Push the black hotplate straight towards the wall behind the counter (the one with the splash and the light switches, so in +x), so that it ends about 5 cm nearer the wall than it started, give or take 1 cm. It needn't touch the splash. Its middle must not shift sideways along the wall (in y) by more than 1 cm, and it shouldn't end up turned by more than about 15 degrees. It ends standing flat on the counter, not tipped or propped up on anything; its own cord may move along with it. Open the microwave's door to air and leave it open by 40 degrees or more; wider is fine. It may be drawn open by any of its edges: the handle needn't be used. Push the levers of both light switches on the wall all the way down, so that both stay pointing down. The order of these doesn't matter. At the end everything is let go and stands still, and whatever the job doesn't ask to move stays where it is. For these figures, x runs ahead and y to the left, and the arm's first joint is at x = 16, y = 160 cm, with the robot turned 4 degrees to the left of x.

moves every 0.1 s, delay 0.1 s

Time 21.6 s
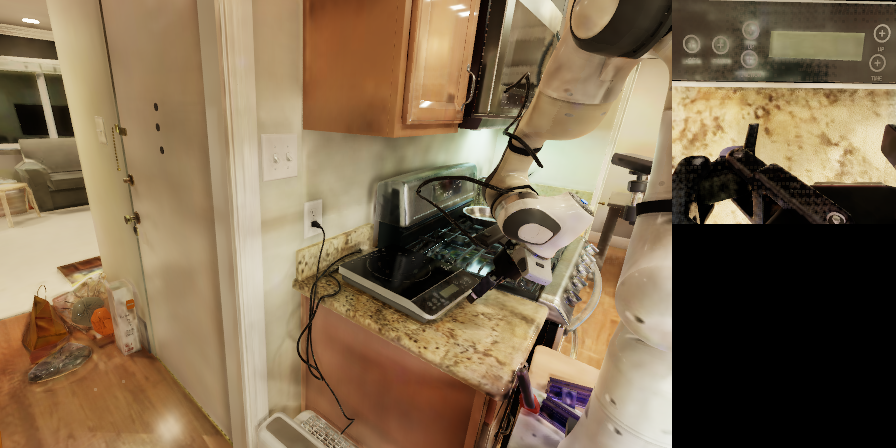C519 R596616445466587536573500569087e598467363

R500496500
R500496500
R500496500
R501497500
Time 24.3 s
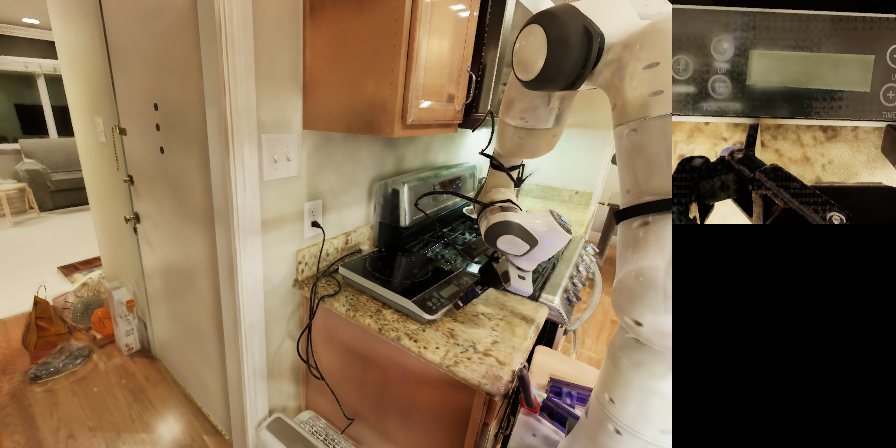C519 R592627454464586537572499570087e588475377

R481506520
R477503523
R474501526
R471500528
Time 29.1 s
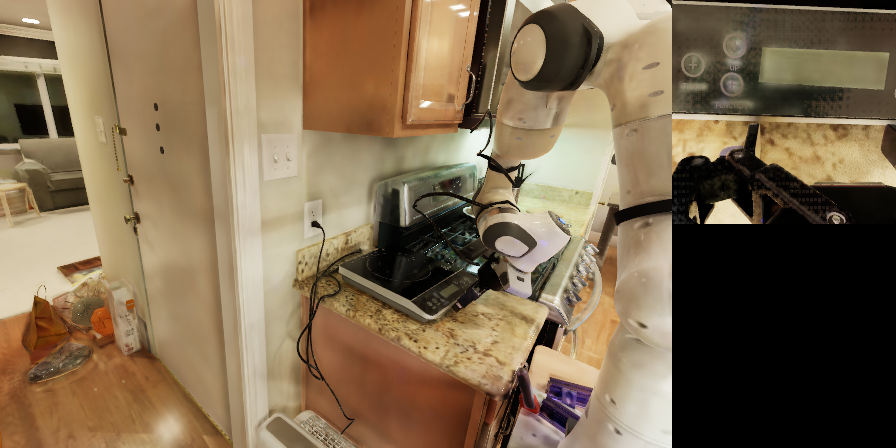C519 R591627453465586537572500570087e587475377

R479501526
R475498528
R475498528
R472497530
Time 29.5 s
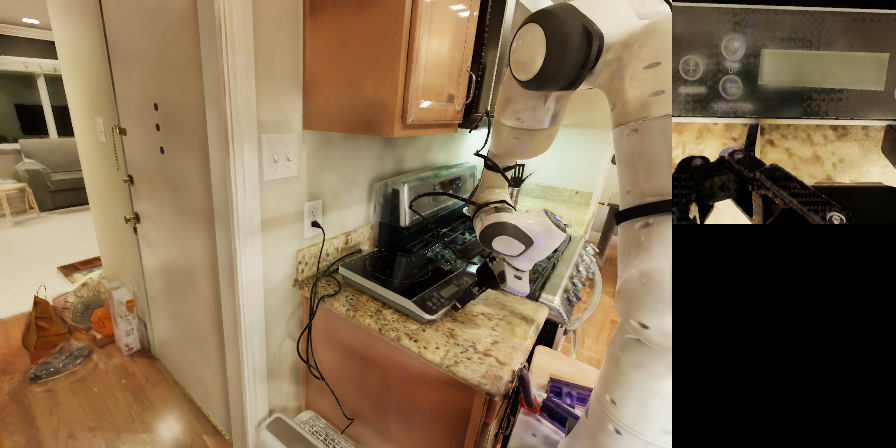C519 R591627453467587536572499569088e586475377

R470496532
R468494533
R468494533501500503500
R466494535501500503500
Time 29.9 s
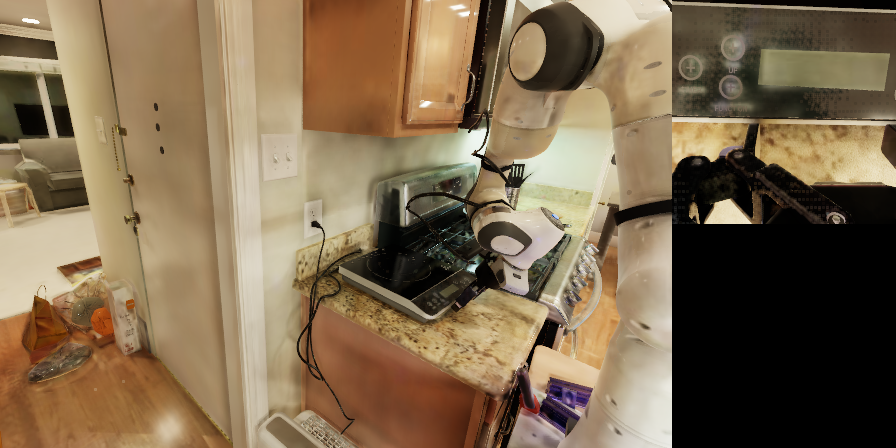C519 R591627453468588535572499569088e586475377

R463494537501500504500
R461493539501500504500
R461493539502500504500
R461494539502500505500
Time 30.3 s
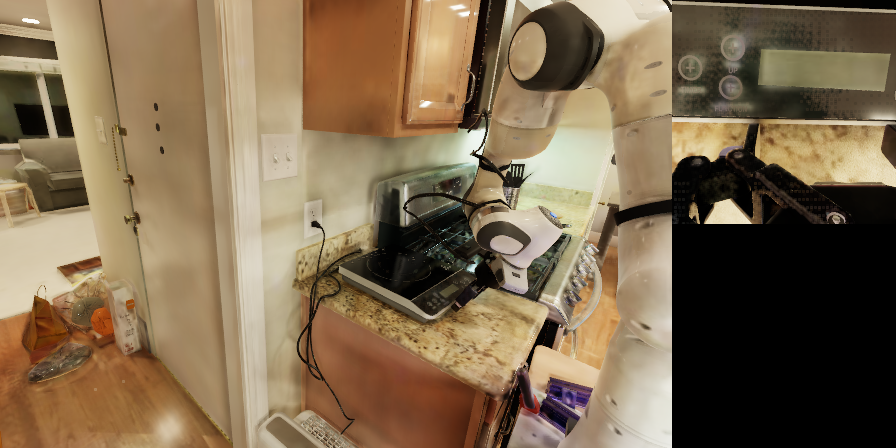C519 R591627453469589534572498569088e586475376

R461494539502500505500
R461494539502500505500
R461494539502500505500
R461494539502500505500
R461494539502500505500
R461494539502500505500
R461494539502500505500
R459492538502500505500
R457490537502500505500
R455488536503500506500
R453486534503500506500
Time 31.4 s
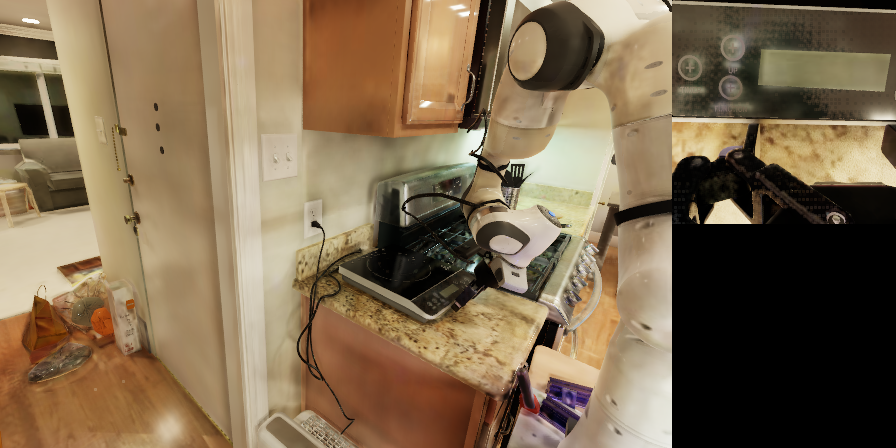C519 R591627453470589534572498569088e586475376

R451484533503500506500
R450482532503500507500
R500500500500500500500
hold
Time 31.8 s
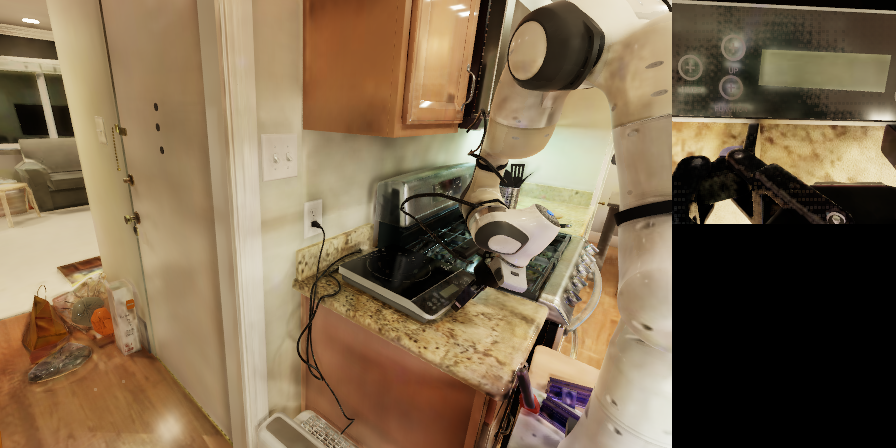C519 R591627453471590534572497569087e586475376

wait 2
R503500498501500504500
R507501496503501507500
R507501496503501507500
R510503498502501505500
R510504500501501503500
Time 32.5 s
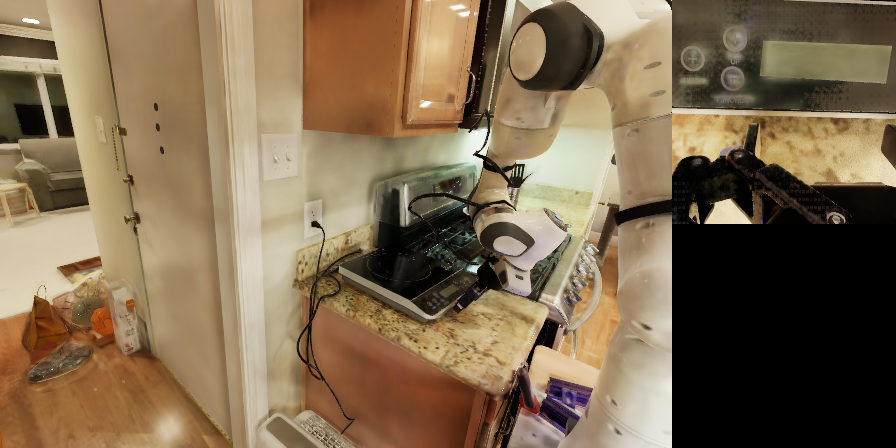C519 R592628452467588535572499569087e587475376

R508505502
R507506502
R507509502
R507511503
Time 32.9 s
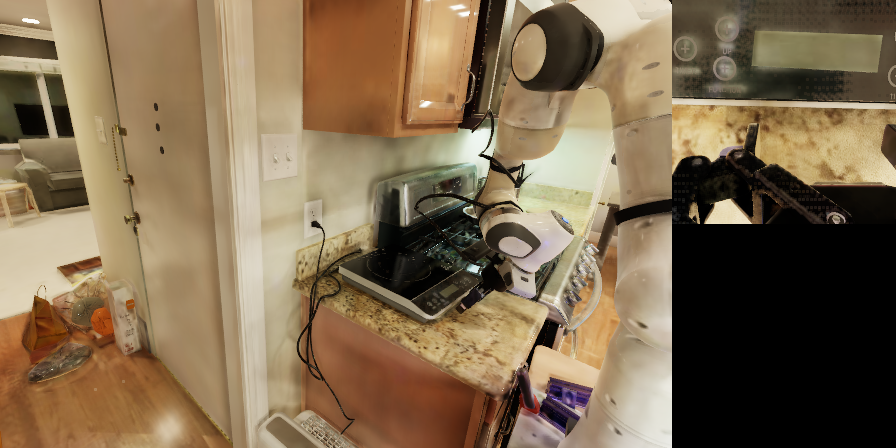C519 R593628452466587536572500569087e588475377

R507512503
R507512503
R506512503
R506512502
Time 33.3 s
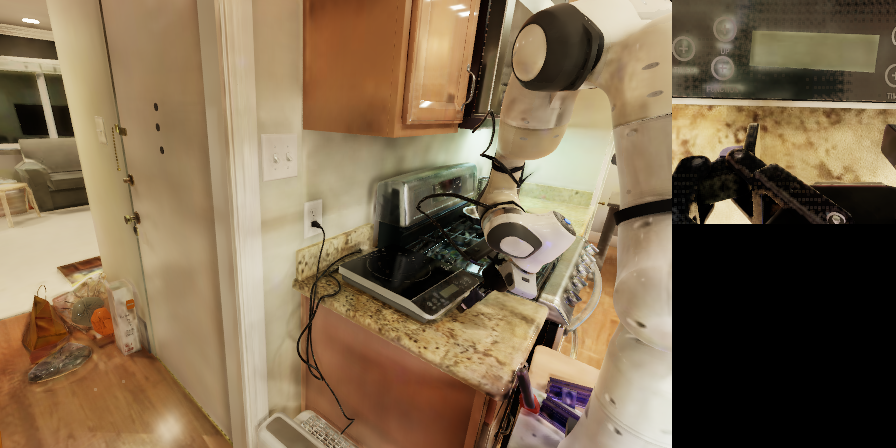C519 R594628452465586536572500569087e588475377

R506512502
R505512503
R504509504
R501505505
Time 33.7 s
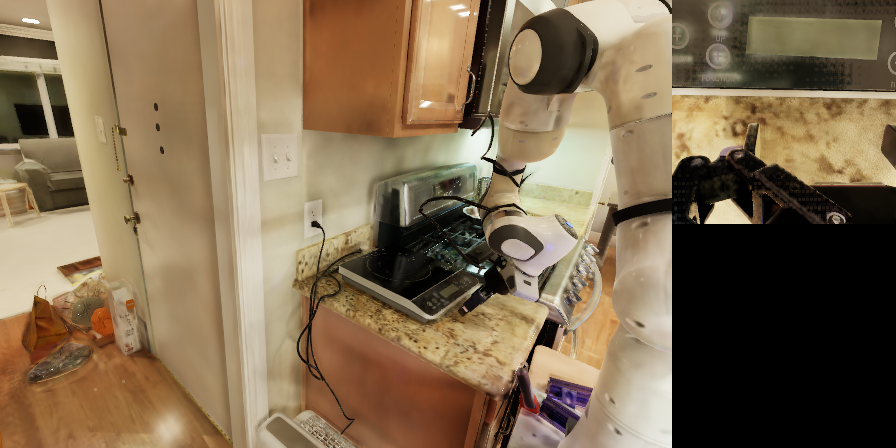C519 R595630451465587536572501569087e587477379

R499502505
R498500504
R498498502
R500498500
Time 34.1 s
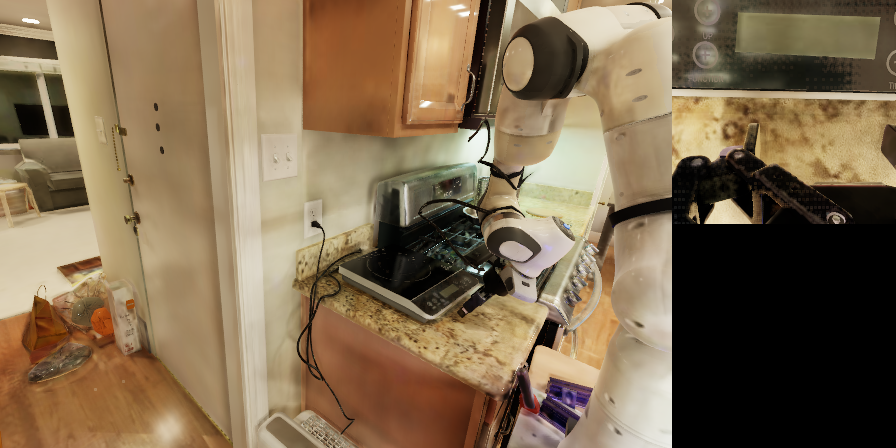C519 R595631453465587536572500569087e587478380

R501498499
R501498499
R500498499
R500498499
R499498499
R500498499
R500498499
R500498499
R500498499
R499498499
R499498499
R499498499
R499498499
R499498499
R499498499
R499498499
R499498499
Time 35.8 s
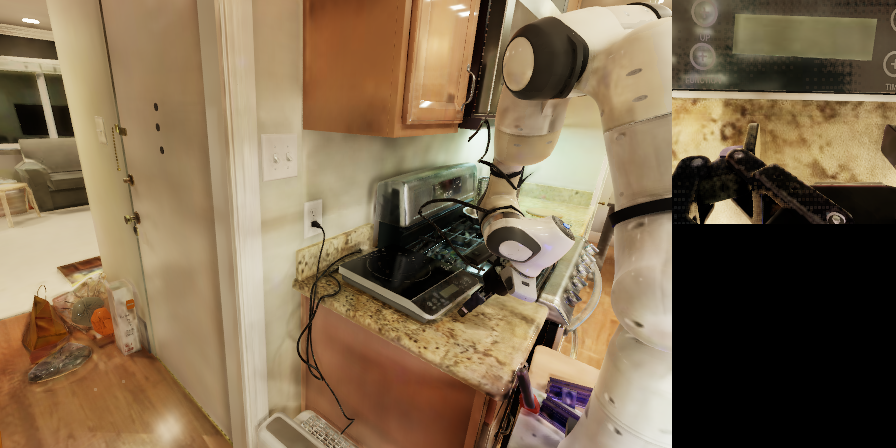C519 R595631453466587536572500569087e587478380

R499499498
R499500498
R500500497
R500501497
R500500498
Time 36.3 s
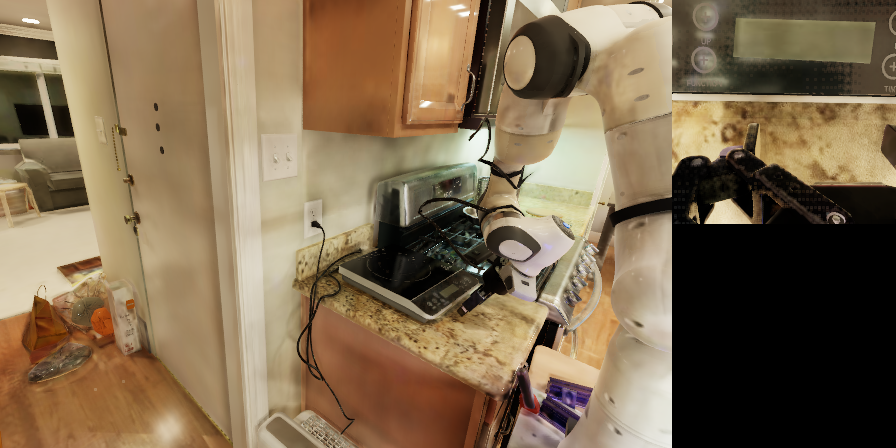C519 R595631453466587536573500569087e587477380

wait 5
R497501502
R495501504
R492501507
R490500510
R489500513
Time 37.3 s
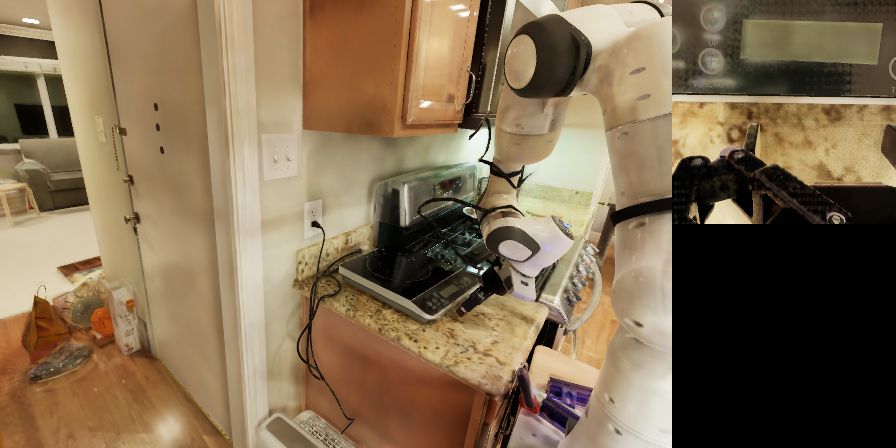C519 R594631452465587536573501569087e587477380

R489500515
R488500515
R489499515
R489499515
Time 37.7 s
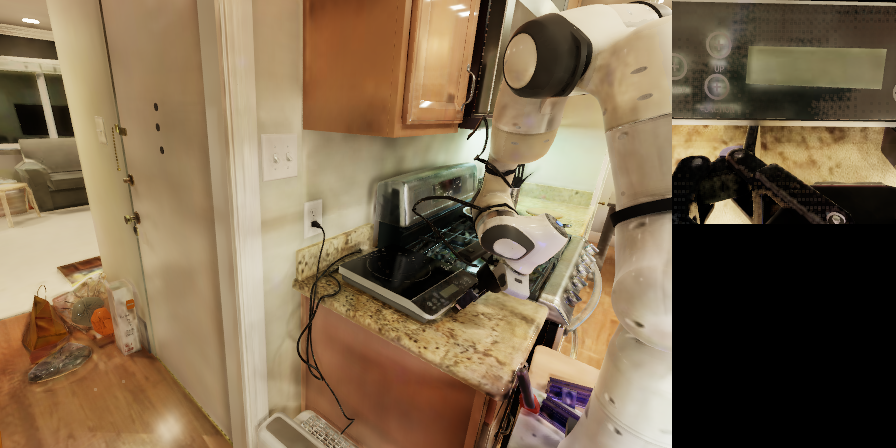C519 R591630454465586536573501569087e586477380

R487497517
R483495519
R480493522
R477491524
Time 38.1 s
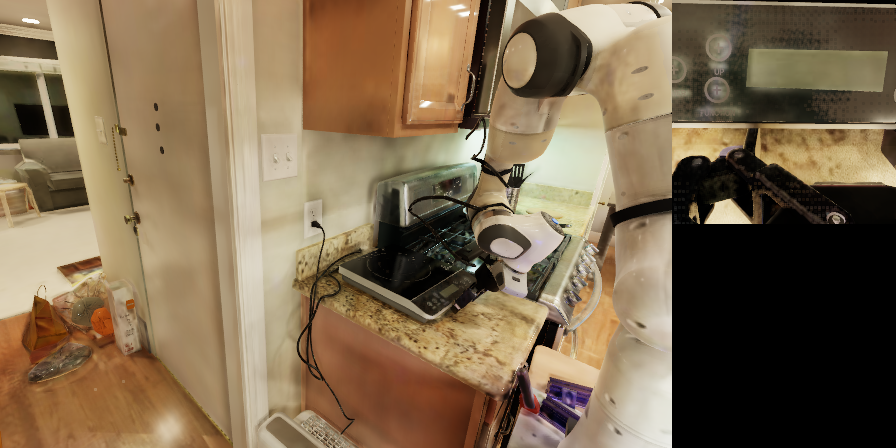C519 R591630454467588535573500568087e586477379

R474489526
R473489527502499503500
R471487528502499504500
R468486530503500504500
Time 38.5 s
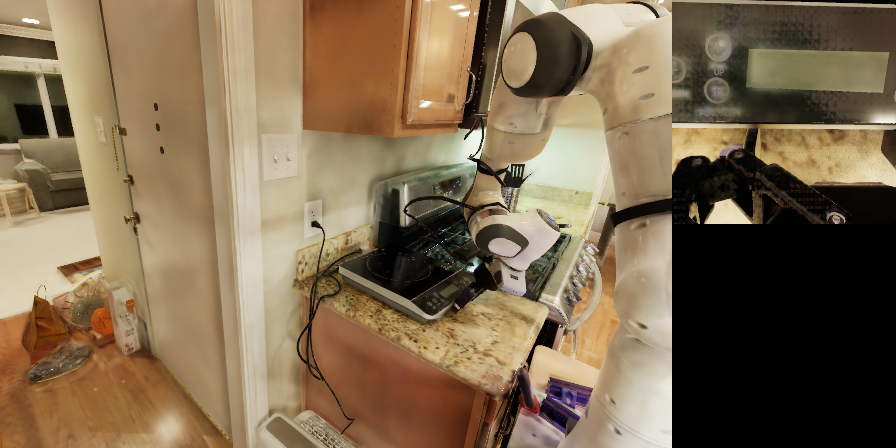C519 R591630454469589534573499568087e585477379

R466485532503500505500
R464484533503499505500
R462483535504499506500
R461483536504499506500
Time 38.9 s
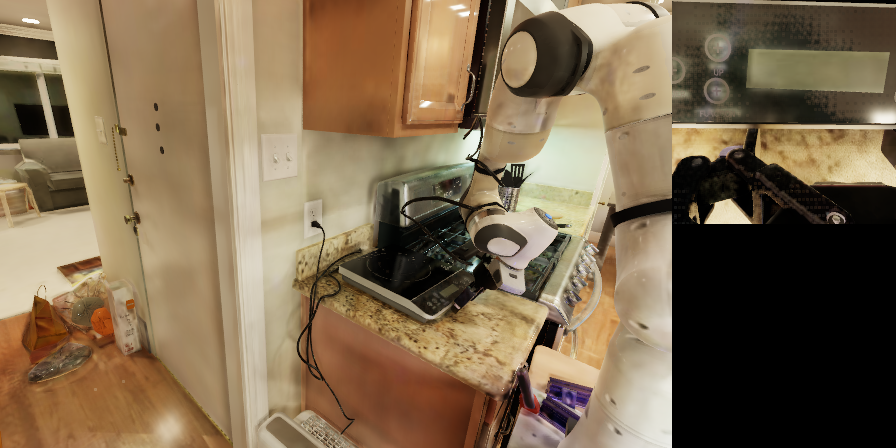C519 R591630454471590533573499568087e585477379

R461483536504499506500
R461483536504499507500
R461483536505499507500
R461483536505499507500
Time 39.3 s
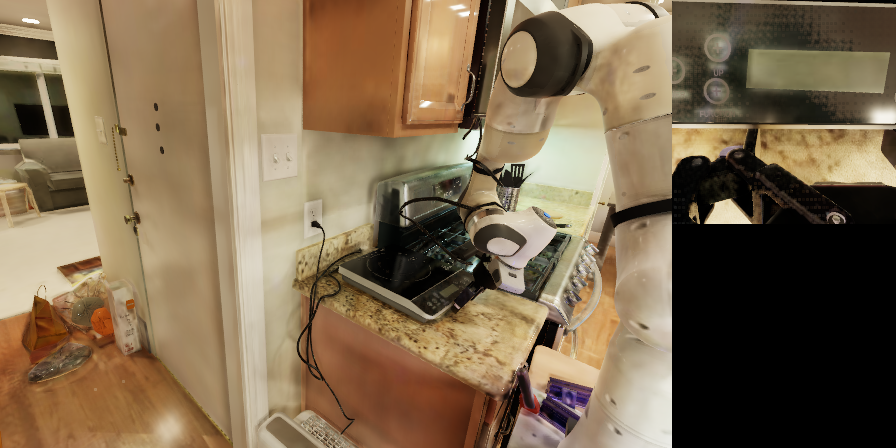C519 R591630454471590532573499568087e585477379

R463483536505499507500
R465483536505499506500
R467483536506498506500
R468483536506498506500
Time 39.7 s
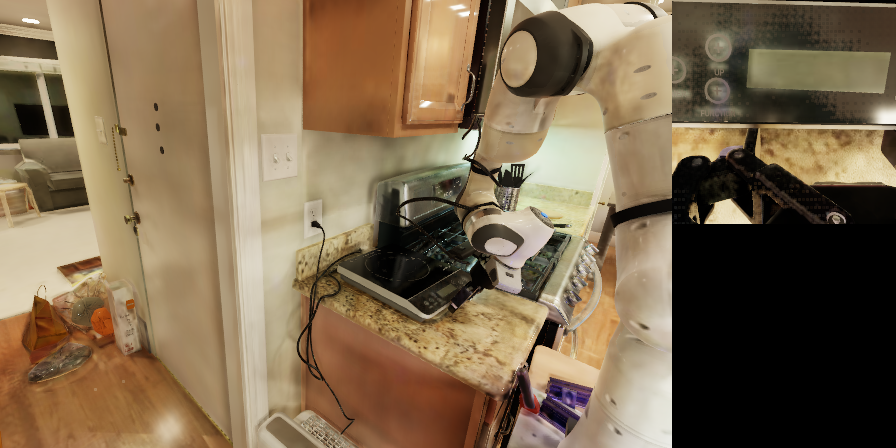C519 R590630454470590532574500568087e584477379

R469483536506498506500
R466483538506498506500
R464483540506498506500
R462483542506498506500
R459482544506498506500
R457482546506498506500
R456483548506498506500
R458484546505498505500
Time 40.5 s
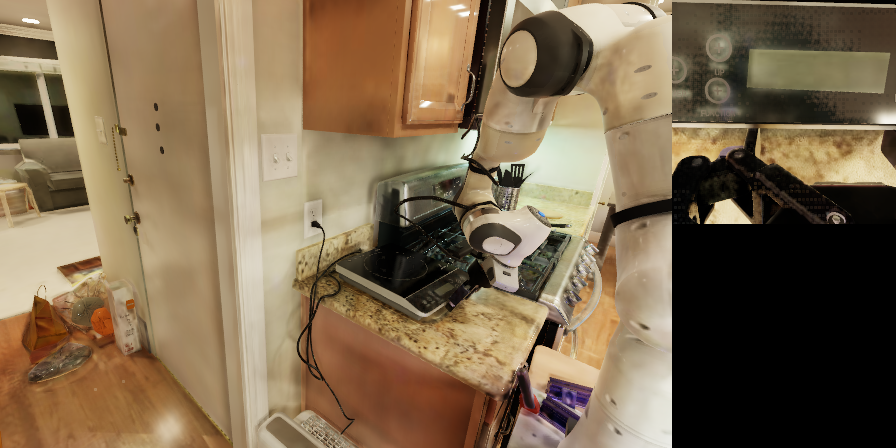C519 R588629455470590532574500567087e584477379

R500500500500500500500
R500500500
hold
hold
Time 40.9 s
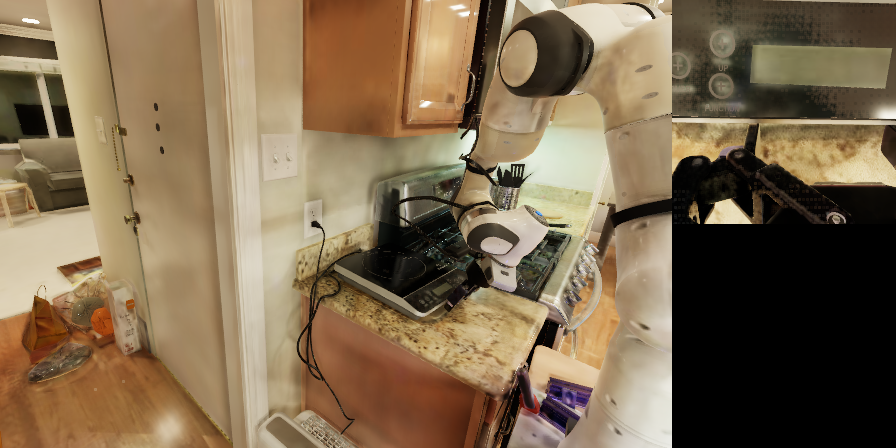C519 R587629455471590532574500567087e584477379

hold
hold
hold
hold
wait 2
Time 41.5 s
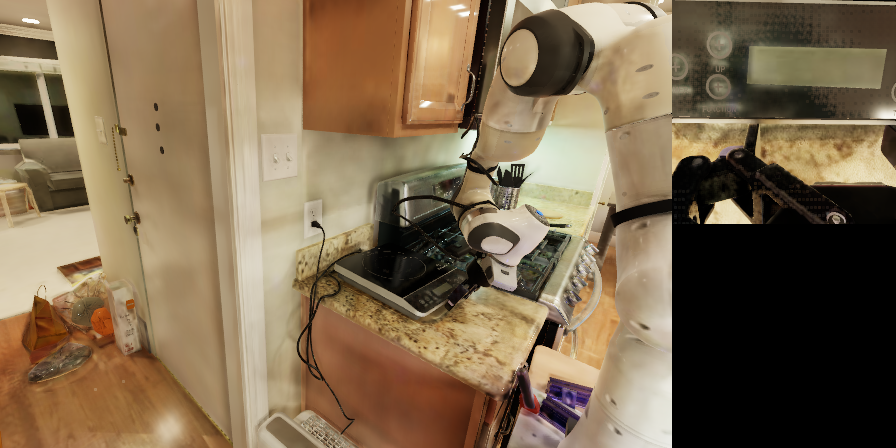C519 R588629456471590532574500567087e584477378

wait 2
R500503500503498503500
R500505500506497506500
R501505503506497505500
R502506506504499503500
R500504510
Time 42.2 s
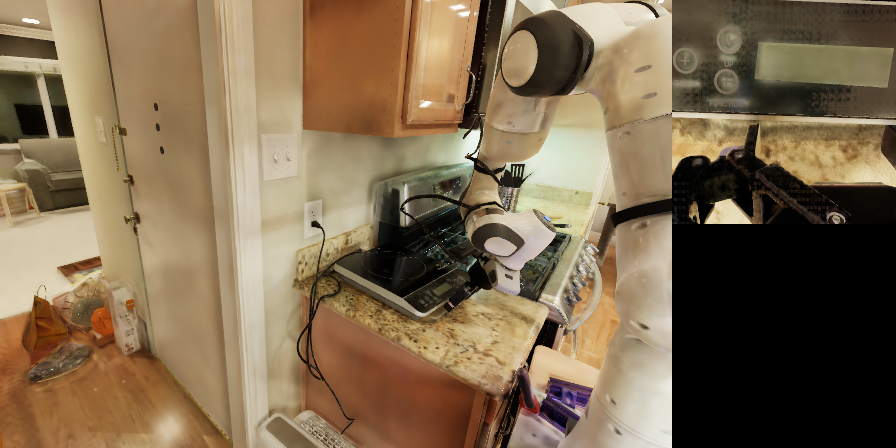C519 R587629455465587535572501569087e585477379

R496503513
R494501516
R492499519
R490497521
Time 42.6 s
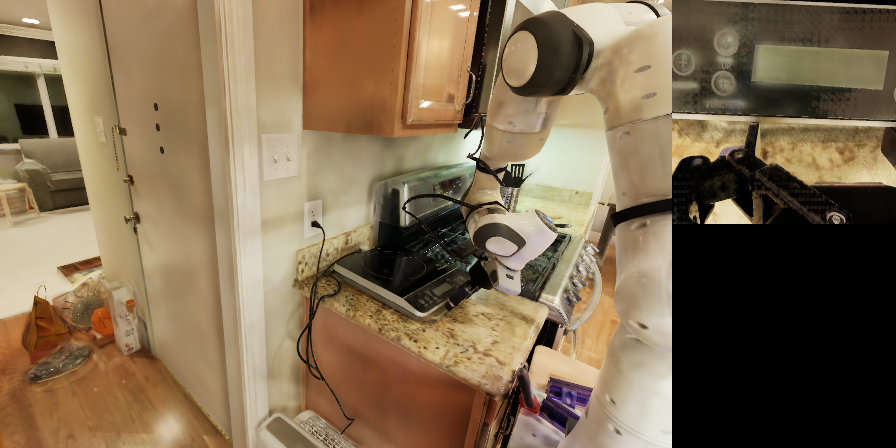C519 R587629456465587535572501569087e585477379

R488494524
R485492527
R483489530
R480487533
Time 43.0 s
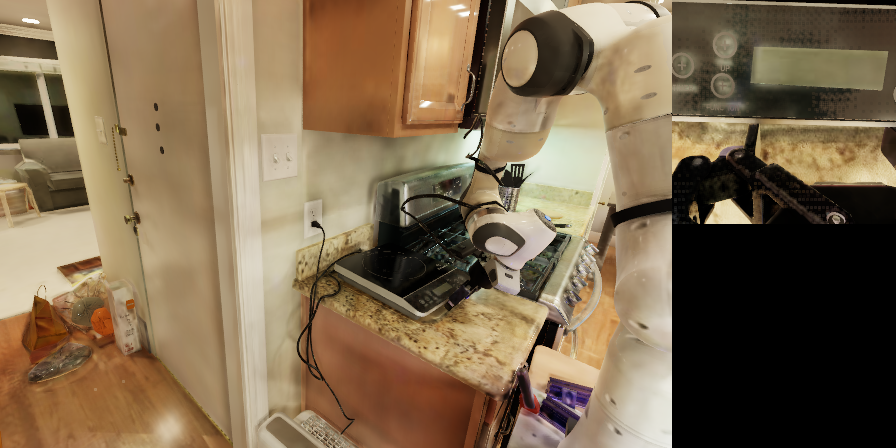C519 R587629456466588534573502568087e585477379

R478485536503499500500
R475484539504499501500
R473483541505499501500
R470484542505499502500
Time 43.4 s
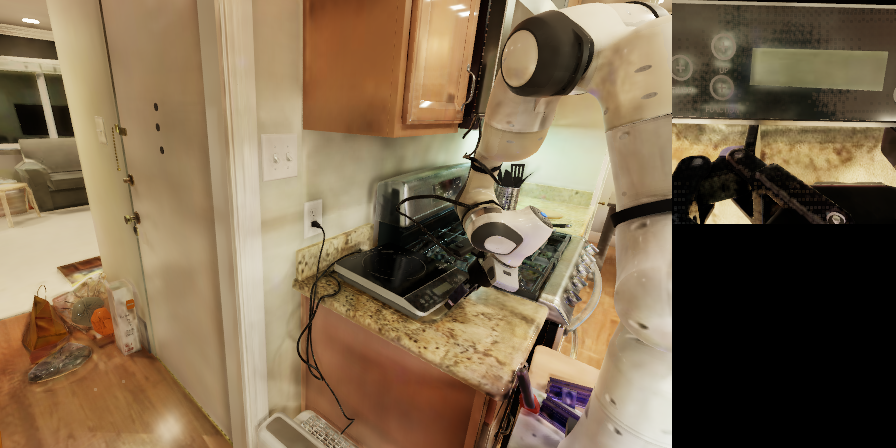C519 R587629457468589533573501568087e585477379

R467484542505499503500
R464484543505499503500
R463485543505500503500
R462485543504500503500
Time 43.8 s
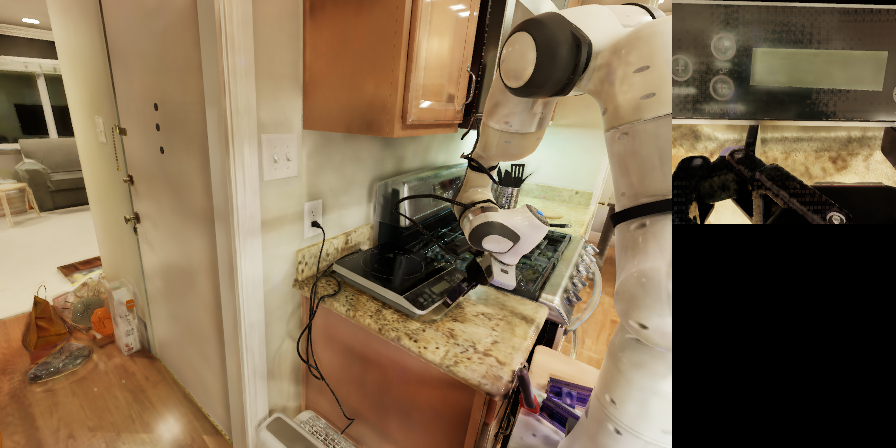C519 R586628458468589533573501569087e584478379

R462485543504500503500
R464485541504499503500
R465485541505499504500
R465485540505499504500
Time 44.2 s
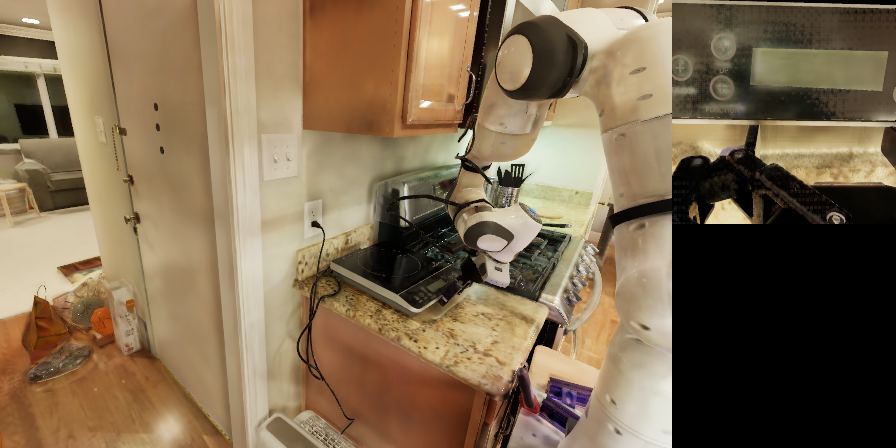C519 R584628461468589533573501569087e583479380

R464485540505500504500
R463484540505500504500
R464484540505500504500
R464484540505500504500
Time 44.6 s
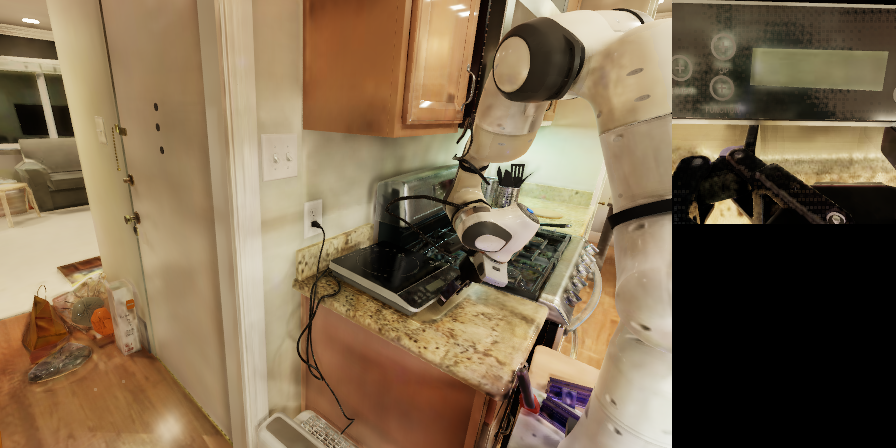C519 R583629461469589533573501569087e582479380

R464483540505499504500
R464483540505499504500
R464483540505499504500
R464483540505499504500
R464483540505499504500
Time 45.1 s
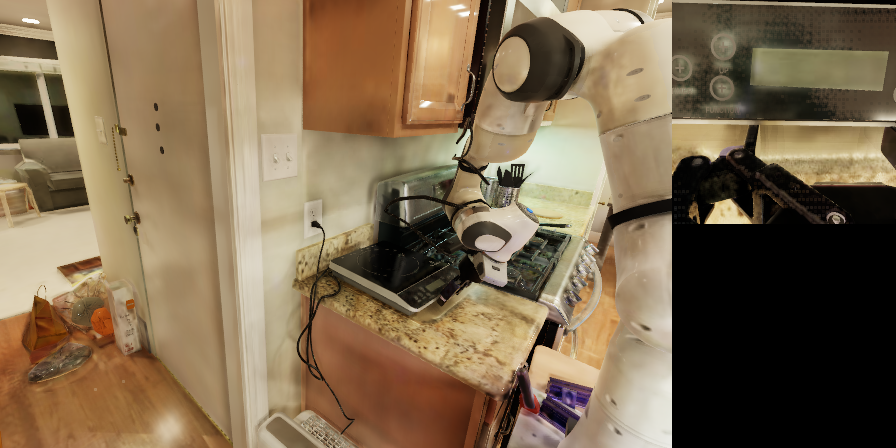C519 R583629461469589532573501569087e582479380

R464483540506499505500
R462483541506499505500
R461482542506499505500
R459482543506499505500
R458482544506500505500
R458481544506499505500
R458481544506499505500
R458481544506499505500
R458481544506499505500
R458481544506499505500
R458481544506499505500
R458481544506499505500
R458481544506499505500
R466484536506499505500
R475486527506499505500
R484489518506499505500
R492491510506499505500
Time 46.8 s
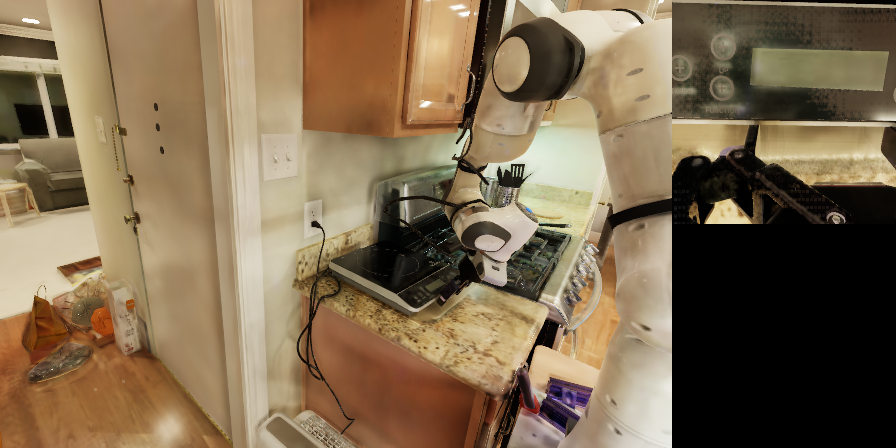C519 R583629461469589532573500569087e582479380

R501489502506499505480
R510487493505499504480
R517467491504500503460
R521448490503501502460
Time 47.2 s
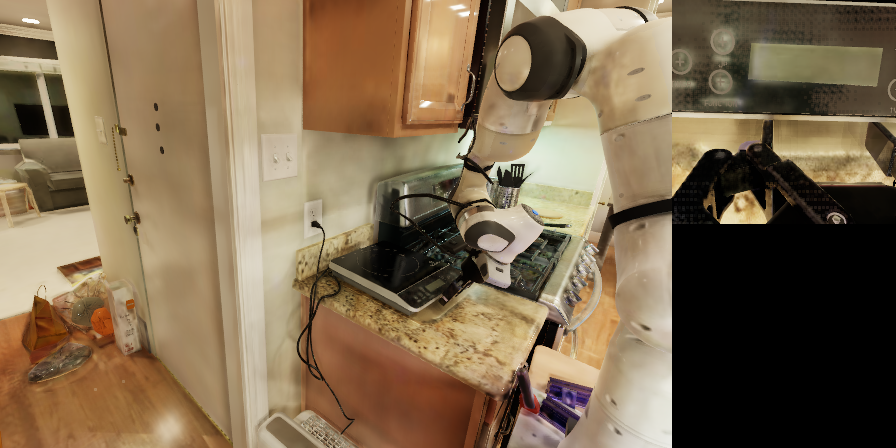C519 R586627460467588535573500569066e585477377

R520431500502500502460
R519419509502501503460
R511437510502502503467
R506461505502502502474
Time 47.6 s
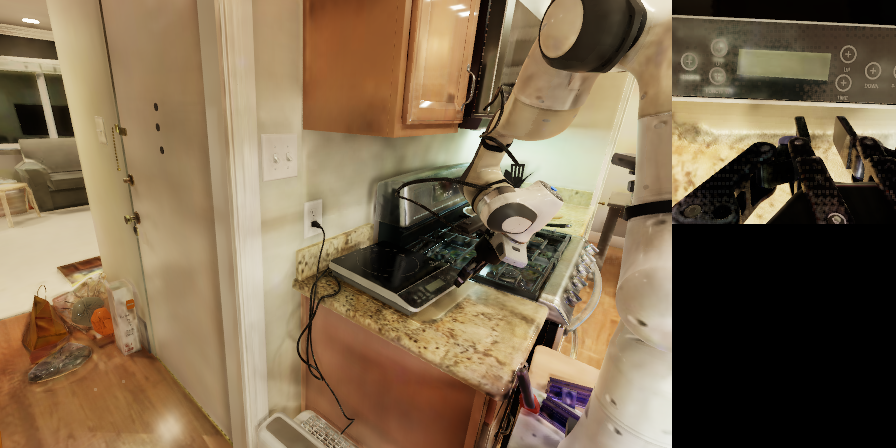C519 R591611461466587535572500570017e593470369

R504484499501501501491
R504499498
R504503500
R504503503
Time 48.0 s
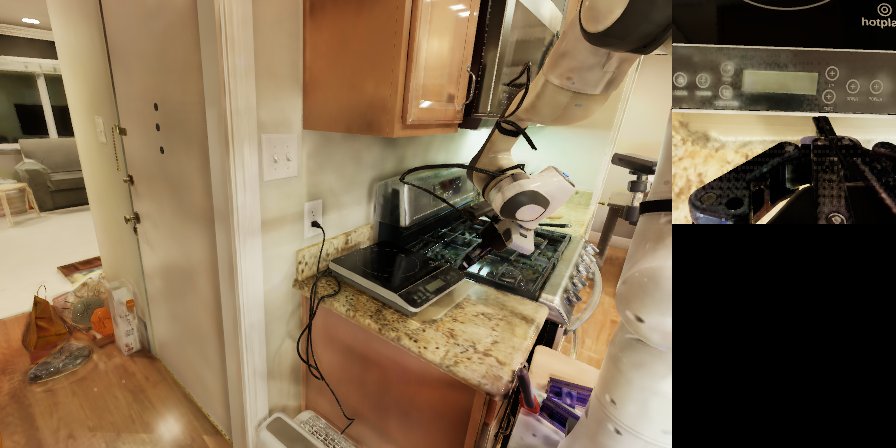C519 R591604461463586537572501570000e599466361

R504502504
R503502504
R502502504
R501502503
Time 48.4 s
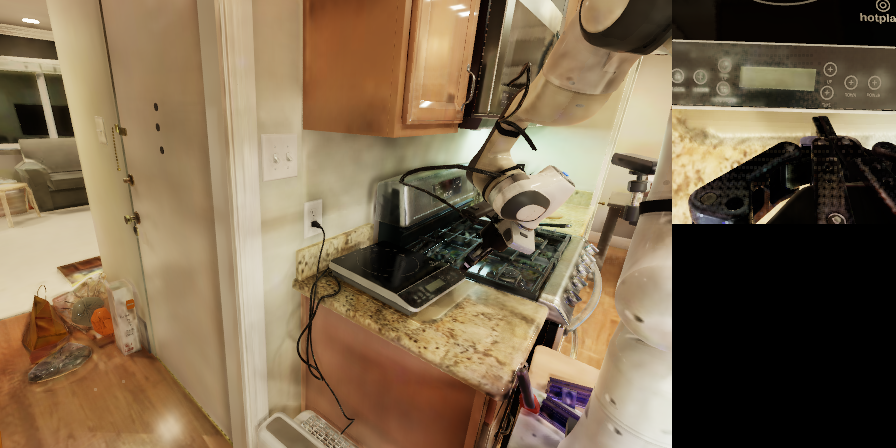C519 R592604461464586536572501569000e599466361

R500501503
R500501503
R500501503
R500501503
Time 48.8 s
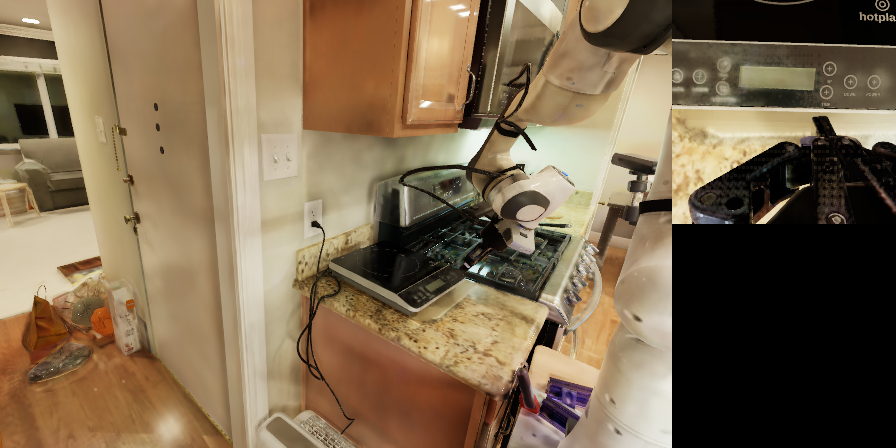C519 R592604461465586536572500569000e599466362

R501501503
R500501502
hold
hold
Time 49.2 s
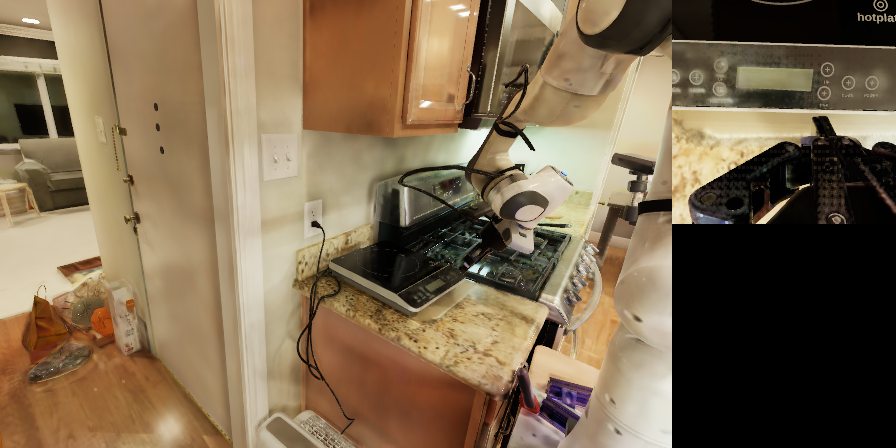C519 R592604462465586536572500569000e599466362

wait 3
R499499501e500500500
R499496506501502502500e501500501
R499493513503503504500e501501503
R499489523505505506500e502502506
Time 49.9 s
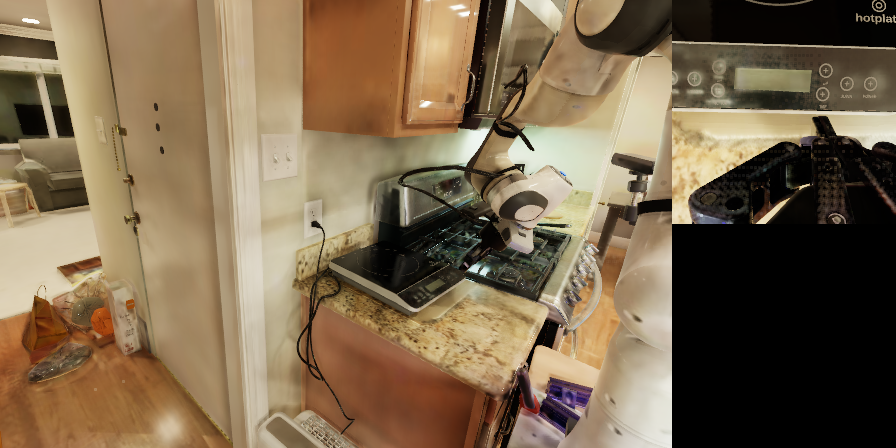C519 R592604463465586537573500569000e599467363

R498485532507506509500e503503510
R498481541509507512500e505505513
R499477550511508514500e507506517
R502472558514509516500e509507519
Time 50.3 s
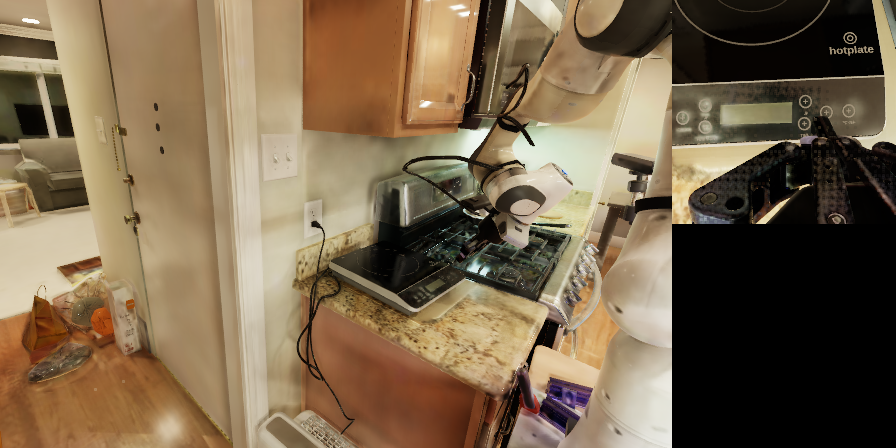C519 R592598473460580546578503562000e600467365

R504466565516510517500e512508521
R507459570518510518500e516509521
R511451575521512519500e520509521
R517442578523513520500e523509520
